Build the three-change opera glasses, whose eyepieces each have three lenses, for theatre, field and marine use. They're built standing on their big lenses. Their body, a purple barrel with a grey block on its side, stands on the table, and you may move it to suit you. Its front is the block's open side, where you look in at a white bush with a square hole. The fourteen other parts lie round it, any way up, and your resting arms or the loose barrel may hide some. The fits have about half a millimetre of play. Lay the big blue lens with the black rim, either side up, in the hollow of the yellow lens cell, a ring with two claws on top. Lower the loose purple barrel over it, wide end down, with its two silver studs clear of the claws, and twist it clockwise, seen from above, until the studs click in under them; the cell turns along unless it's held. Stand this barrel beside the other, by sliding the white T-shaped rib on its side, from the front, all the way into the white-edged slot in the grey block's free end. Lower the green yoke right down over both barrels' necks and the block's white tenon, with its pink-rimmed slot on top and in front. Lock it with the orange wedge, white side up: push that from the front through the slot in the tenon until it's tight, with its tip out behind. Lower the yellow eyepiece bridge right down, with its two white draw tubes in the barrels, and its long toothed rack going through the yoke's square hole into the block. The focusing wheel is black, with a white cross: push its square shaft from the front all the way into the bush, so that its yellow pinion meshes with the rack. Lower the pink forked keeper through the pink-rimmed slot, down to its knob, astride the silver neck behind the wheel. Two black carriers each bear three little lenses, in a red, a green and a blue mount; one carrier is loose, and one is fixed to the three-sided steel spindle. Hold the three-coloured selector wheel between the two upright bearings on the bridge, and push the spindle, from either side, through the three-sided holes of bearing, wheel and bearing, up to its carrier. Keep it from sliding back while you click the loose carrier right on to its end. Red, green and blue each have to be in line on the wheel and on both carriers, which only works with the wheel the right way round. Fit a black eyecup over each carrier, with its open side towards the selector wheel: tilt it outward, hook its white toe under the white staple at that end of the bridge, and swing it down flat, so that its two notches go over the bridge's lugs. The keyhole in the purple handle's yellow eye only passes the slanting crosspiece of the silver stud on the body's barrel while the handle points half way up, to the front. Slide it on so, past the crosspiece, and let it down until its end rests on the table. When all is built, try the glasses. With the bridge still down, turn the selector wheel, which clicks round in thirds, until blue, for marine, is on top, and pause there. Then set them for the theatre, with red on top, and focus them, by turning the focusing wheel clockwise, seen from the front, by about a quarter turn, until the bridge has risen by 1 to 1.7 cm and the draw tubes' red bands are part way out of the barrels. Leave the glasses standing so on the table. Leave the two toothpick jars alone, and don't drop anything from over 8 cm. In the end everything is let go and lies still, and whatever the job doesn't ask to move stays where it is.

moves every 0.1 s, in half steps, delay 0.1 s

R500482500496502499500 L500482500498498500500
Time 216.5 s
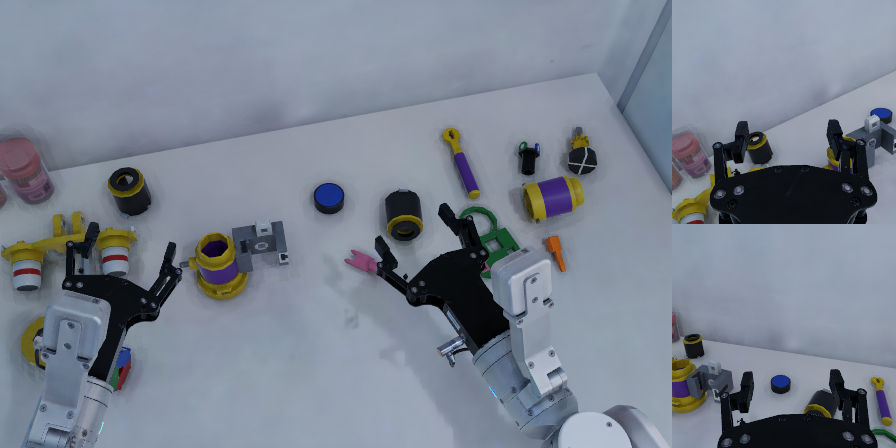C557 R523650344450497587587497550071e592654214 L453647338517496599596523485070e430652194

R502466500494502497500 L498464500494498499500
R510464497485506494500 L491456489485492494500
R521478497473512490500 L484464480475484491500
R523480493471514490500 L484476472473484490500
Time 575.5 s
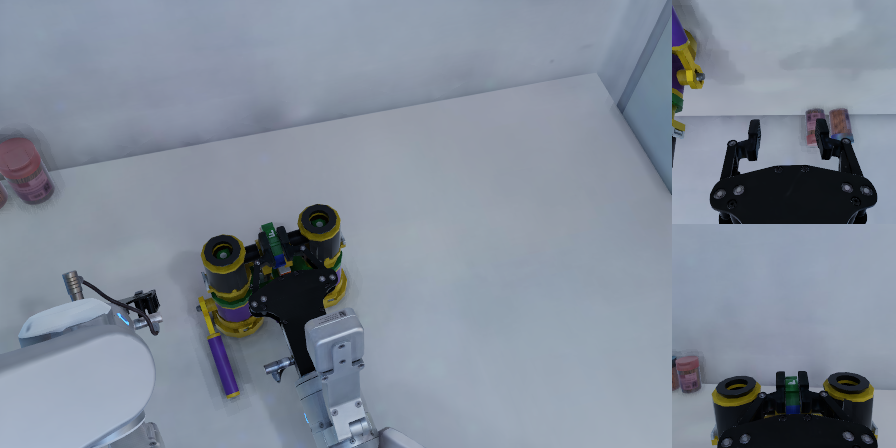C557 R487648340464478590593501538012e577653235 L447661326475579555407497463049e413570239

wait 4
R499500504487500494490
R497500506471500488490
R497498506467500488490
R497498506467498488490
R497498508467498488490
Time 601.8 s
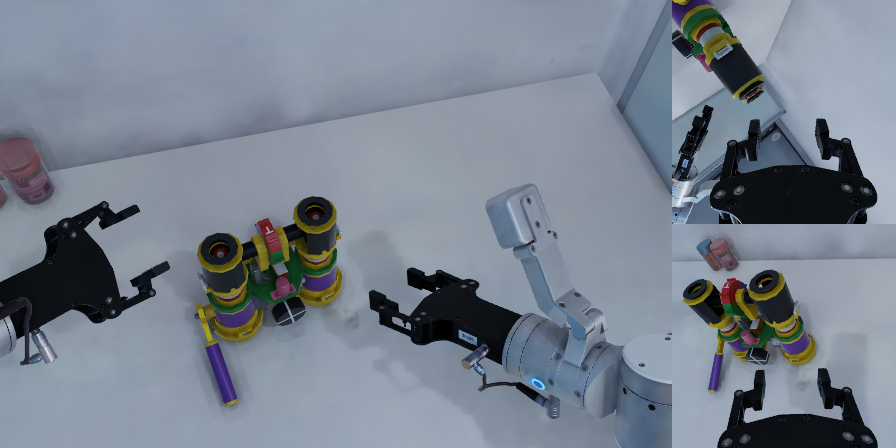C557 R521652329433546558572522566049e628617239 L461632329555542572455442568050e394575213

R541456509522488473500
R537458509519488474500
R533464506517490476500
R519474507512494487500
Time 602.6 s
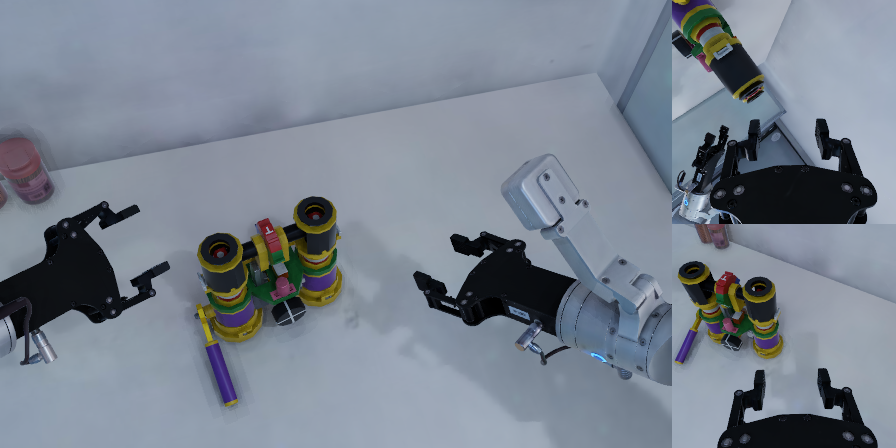C557 R529645330436550559568500573049e632608239 L461632329555542572455442568050e394575213

hold
hold
hold
hold
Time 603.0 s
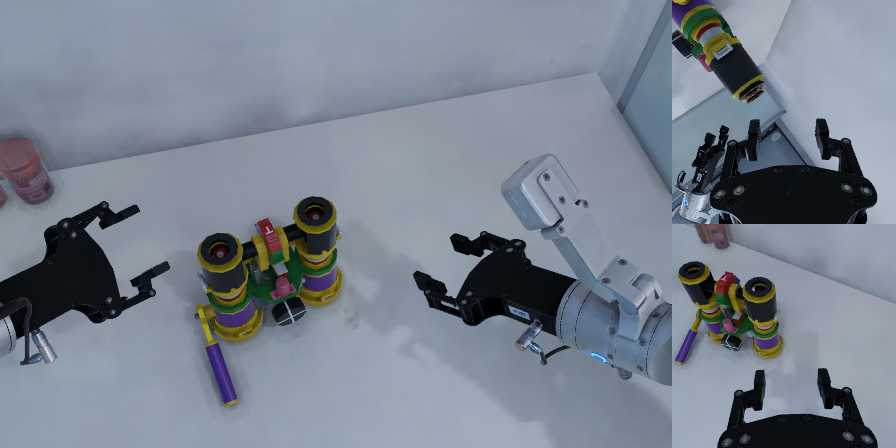C557 R529645330436549559568500574049e632608239 L461632329555542572455442568050e394575213

hold
hold
hold
hold
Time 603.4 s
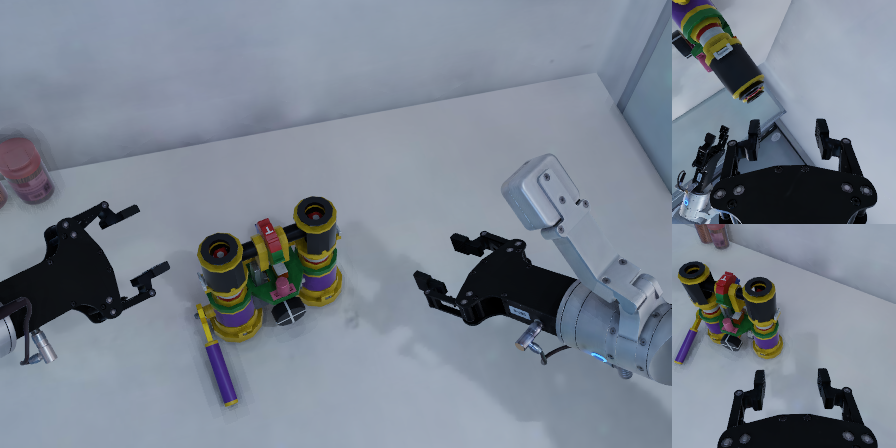C557 R529645330436549559568500574049e632608239 L461632329555542572455442568050e394575213

hold
hold
hold
hold
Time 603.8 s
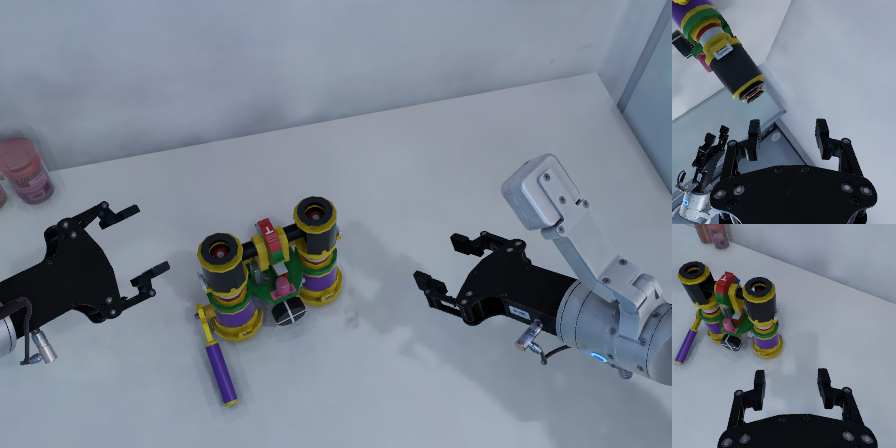C557 R529645330436549559568500574049e632608239 L461632329555542572455442568050e394575213

done
